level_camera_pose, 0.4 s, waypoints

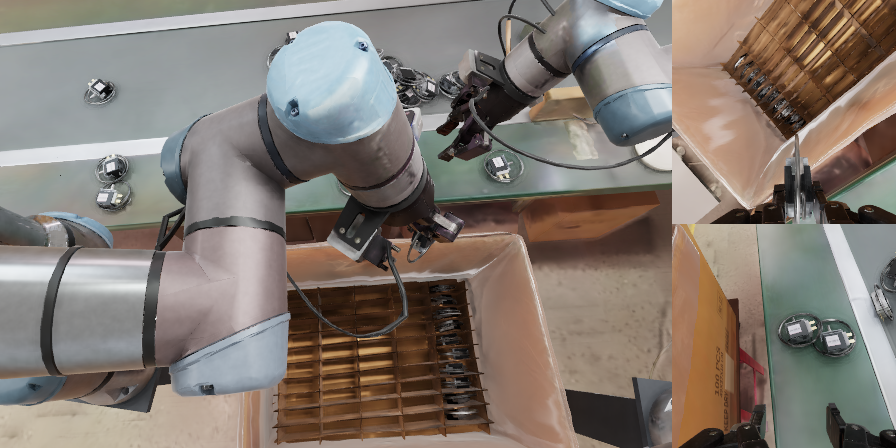R 168 560 374, -44 90 -2, 8 6 100, 52. L 92 462 174, 37 93 2, -74 28 61, 24. Camera 737, -6 93 36, 100 6 0
R542640344456590498508506600052 L523616293537593502426528561024

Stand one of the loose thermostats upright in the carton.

R560653344481598500569514571052 L533635265511599500468503595000
